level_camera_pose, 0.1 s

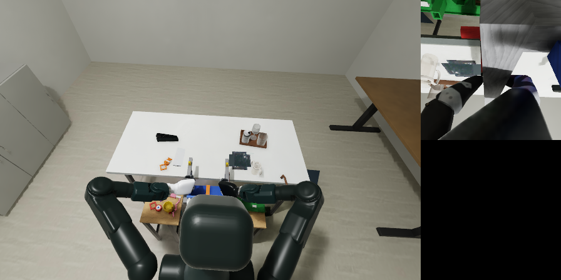R 118 985 452, 2 78 63, -100 2 0, 20, tips 7 77 187, 23 118 186, 7 87 132, -14 98 127, -34 112 121. L -103 989 474, 8 78 61, 99 -3 -10, 20, tips 11 103 181, 1 132 194, 15 94 146, 37 102 140, 57 114 132. Camera 1134, 2 78 62, 100 -2 0
R529746363502578563400502500020t500500500i500500500m500500500r500500500l500500500 L474747369508578561599497490020t500500500i500500500m500500500r500500500l500500500

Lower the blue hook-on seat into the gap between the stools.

R530746357502578562400501502000 L474746363509578562599496491000
